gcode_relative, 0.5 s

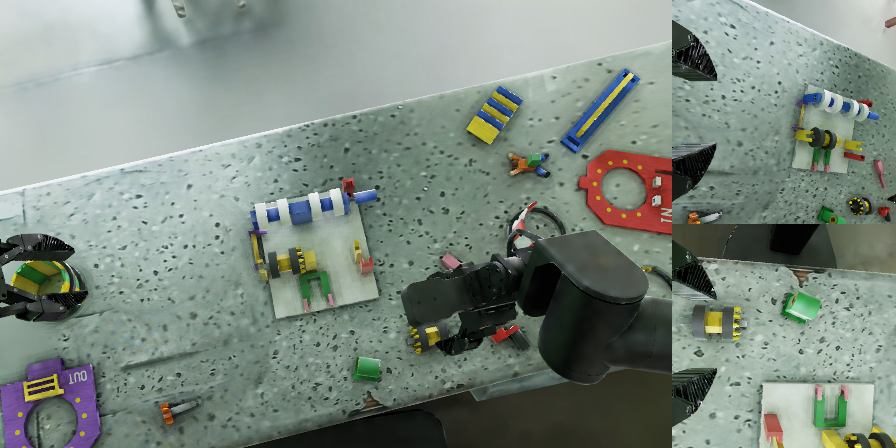R 276 -188 100, -1 28 -96, 100 9 2, 61. L 400 300 211, 14 -56 -82, -97 -25 0, 55. Camera 148 -13 1018, 31 -5 -95, -17 -99 0

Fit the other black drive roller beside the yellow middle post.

T1 G91 G1 X-7.7 Y-10.9 Z-7.3 A-1.0 B0.4 C0.1 S61.9
T2 G91 G1 X0.0 Y0.0 Z0.0 A0.0 B0.0 C0.0 S55.8
